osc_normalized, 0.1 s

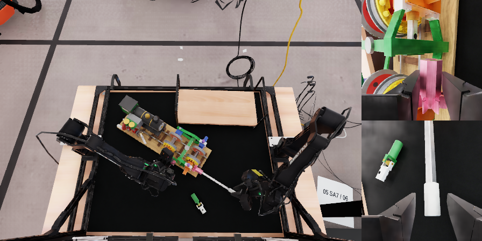R -183 -215 61, 1 76 -65, 74 -44 -51, 31. L -61 61 64, 46 -57 -68, -60 37 -71, 20. Camera -297 6 1043, 41 1 -91, 1 -100 -1

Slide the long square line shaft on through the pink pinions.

[0.001, 0.008, -0.008, 0.000, 0.000, 0.000, 0.23, 0.000, 0.000, 0.000, 0.000, 0.000, 0.000, 0.83]
